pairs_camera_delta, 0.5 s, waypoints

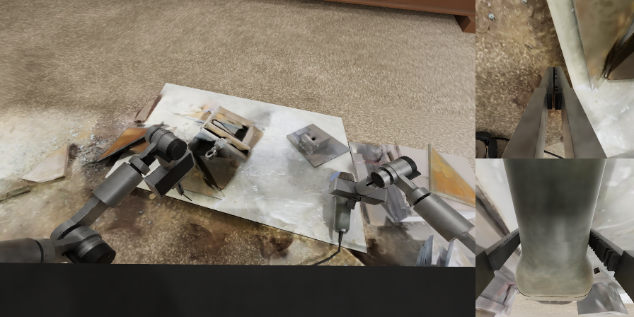R 419 158 898, 11 34 93, -95 -22 20, 70. L -208 122 830, 1 59 81, 60 -65 47, 2. Base. Camera 874, -1 -59 -81

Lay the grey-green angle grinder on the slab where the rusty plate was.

R: position x=-67 y=-32 z=-18 rotation rx=+0.0 ry=-0.5 rz=-1.2 grip=-26 | L: position x=+0 y=+0 z=+0 rotation rx=+0.1 ry=+0.0 rz=+0.0 grip=-2 | base forward=+0 left=+0 turn_left=-0.3
